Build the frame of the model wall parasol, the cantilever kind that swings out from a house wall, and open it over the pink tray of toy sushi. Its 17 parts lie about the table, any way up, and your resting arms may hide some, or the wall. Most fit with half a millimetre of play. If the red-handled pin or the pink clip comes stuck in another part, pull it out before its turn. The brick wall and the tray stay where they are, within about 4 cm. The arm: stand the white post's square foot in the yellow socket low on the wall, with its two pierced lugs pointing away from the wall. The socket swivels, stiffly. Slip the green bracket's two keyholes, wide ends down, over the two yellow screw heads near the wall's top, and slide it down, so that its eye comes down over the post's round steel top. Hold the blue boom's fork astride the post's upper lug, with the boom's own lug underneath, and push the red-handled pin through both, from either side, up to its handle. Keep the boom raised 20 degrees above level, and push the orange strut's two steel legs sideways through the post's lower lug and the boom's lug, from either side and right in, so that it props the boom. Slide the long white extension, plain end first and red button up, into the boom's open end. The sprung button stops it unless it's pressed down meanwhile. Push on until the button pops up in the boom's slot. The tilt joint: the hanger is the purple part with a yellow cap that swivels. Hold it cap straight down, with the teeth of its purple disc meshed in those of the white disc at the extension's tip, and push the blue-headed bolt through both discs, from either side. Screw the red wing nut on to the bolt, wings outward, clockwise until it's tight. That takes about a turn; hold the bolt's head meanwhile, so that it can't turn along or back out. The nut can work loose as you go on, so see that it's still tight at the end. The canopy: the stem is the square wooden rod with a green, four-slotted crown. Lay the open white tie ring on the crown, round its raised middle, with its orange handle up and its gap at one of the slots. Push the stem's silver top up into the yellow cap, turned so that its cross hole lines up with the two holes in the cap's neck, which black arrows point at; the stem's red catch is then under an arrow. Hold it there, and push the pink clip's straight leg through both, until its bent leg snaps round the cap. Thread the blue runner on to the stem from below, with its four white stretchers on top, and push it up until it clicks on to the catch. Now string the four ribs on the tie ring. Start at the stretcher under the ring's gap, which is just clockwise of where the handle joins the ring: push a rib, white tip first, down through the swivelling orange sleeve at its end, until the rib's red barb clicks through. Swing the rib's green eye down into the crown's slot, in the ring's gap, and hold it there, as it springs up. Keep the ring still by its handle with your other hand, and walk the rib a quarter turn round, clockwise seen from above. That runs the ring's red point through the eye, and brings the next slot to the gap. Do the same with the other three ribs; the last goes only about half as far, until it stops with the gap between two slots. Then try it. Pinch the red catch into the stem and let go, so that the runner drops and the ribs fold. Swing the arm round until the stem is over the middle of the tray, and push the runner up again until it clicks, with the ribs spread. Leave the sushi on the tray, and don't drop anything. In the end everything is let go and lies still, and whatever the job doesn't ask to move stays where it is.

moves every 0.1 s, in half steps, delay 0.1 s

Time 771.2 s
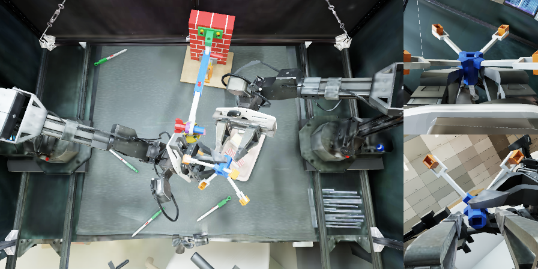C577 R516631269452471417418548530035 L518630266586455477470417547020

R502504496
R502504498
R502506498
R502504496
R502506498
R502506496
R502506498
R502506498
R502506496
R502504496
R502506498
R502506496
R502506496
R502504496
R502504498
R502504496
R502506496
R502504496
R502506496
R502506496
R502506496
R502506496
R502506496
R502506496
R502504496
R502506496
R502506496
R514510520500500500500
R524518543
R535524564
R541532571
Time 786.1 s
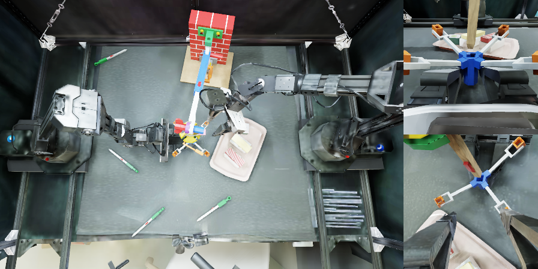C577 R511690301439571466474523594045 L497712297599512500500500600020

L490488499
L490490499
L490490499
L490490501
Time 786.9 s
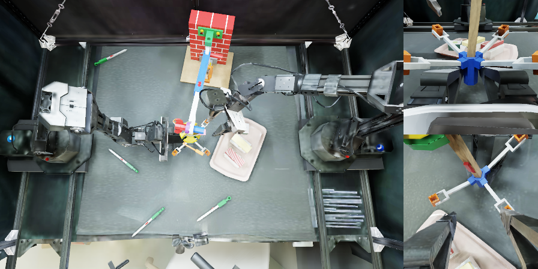C577 R511690301439571466474523594045 L497708297599512500500500600020

L490498499
L496500498
L500500496
L498500496
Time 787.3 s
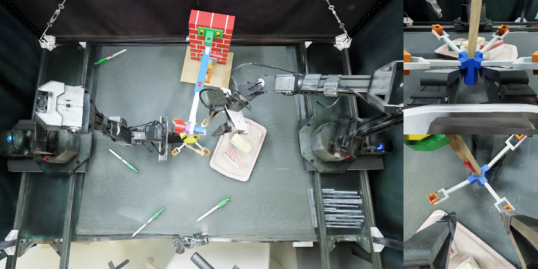C577 R511690301439571466474523594045 L497708297599513500500500600020

L498498496
L498496496
L498496496
L498498496
L496498496
L498496496
L498496496
L498496498
L498496498
L498496496
L498496496
L496498496
L498496496
L498496496
L496498496
L496498496
L498496496
L498496496
L498498498
L498496496
L496496496
L498496496
L498498496
L498498496
L494494495
L495488493
L493488493
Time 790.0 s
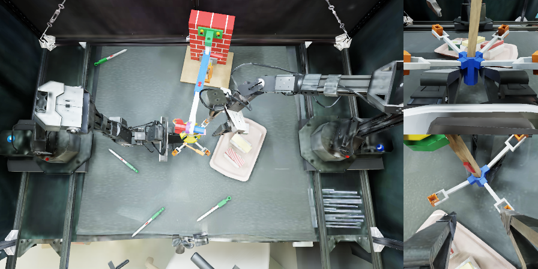C577 R511690301439571466474523594045 L497707297599513500500500600020

L492488495
L493488493
L491490489
L491488487
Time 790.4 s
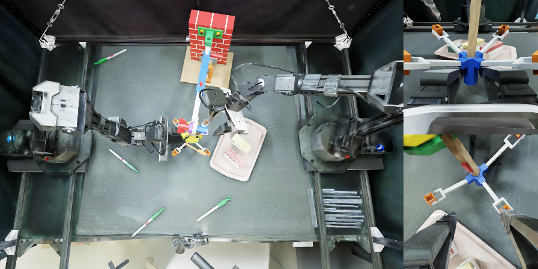C577 R511690301439571466474523594045 L497706296599513500500500600020

L494488485
L492490485
L494488485
L493490487
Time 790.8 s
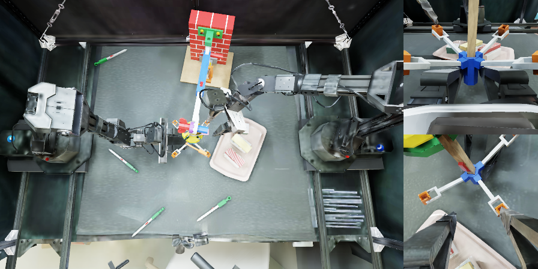C577 R511690301439571466474523594045 L497705294599513501499501600020

L493492493
L496498496
L500500496
L498500496
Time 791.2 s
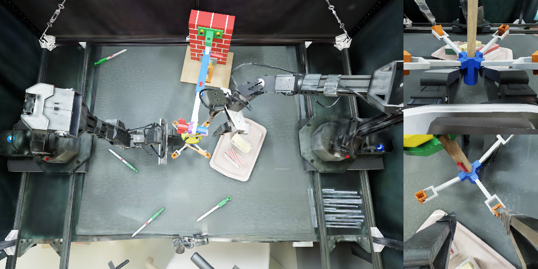C577 R511690301439571466474523594045 L497705294599513500499501600020

L500498496
L500498496
hold
L498502496
L498498496
hold
L498498496
L498500496
L498498496
hold
L498502496
hold
R520490504
R538478506
R549474511 L498498496
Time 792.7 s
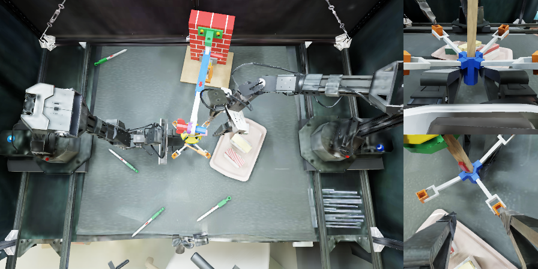C577 R513688301439571465473523594045 L497704294599513500500501600020

R547476515
R541484512
R525492507
R521494506
